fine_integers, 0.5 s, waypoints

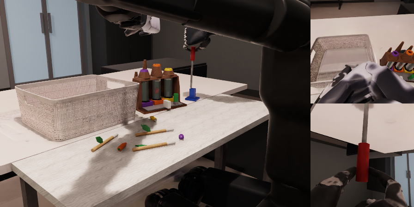R 570 -272 214, 56 -59 -59, 70 71 -4, 17, tips 6 97 169, 8 139 178, -12 101 122, -23 102 122, -37 101 124. L 469 136 304, 84 -7 -53, -9 -100 0, 40, tips 29 104 164, 31 166 168, 30 111 106, 50 114 101, 65 118 97. Camera -250 746 357, 69 -67 -28, -70 -72 0
56964,-27164,21408,8223,20810,-4775,1684,649,9728,16922,837,13898,17835,-1225,10136,12205,-2310,10191,12153,-3698,10141,12359,46917,13628,30362,27105,-1144,14977,3977,2910,10355,16373,3074,16622,16827,3011,11124,10635,4955,11391,10104,6528,11764,9679

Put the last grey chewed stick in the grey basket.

56915,-27572,21240,8328,20938,-4938,0,618,9695,16933,842,13819,17815,-1225,10136,12205,-2310,10191,12153,-3697,10141,12359,46930,13622,30373,27099,-1127,14975,4540,2909,10400,16366,3074,16601,16825,3011,11124,10634,4955,11391,10104,6528,11764,9679
